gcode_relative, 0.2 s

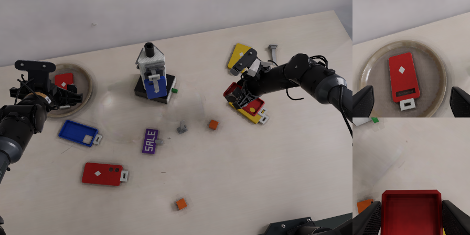R 427 -233 104, 34 38 -86, 62 -78 -10, 59. L 524 261 150, 73 -2 -69, -22 -96 -20, 80. Camera 116 11 764, 37 -8 -92, -21 -98 0

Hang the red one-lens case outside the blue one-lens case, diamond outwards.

T1 G91 G1 X-6.7 Y15.9 Z9.1 A2.5 B2.6 C-4.0 S18.7
T2 G91 G1 X-15.4 Y-10.2 Z15.4 A1.3 B-3.5 C-3.6 S79.6
